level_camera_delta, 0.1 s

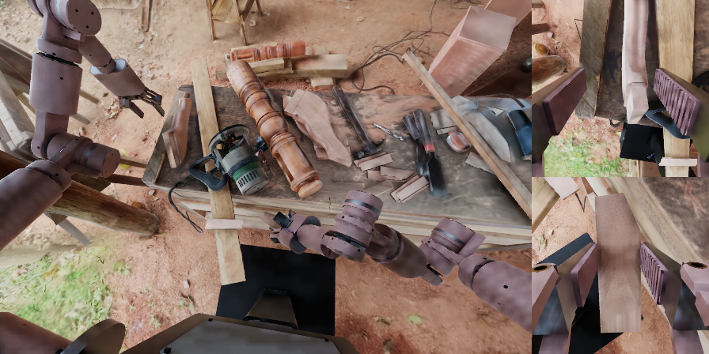R -8 659 122, -33 90 29, 64 -1 77, 36. L -403 537 457, -1 100 7, 100 0 5, 61. Camera 740, -6 92 39, 100 7 0

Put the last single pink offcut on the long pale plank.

R437502486499466500489 L500500500500500500501
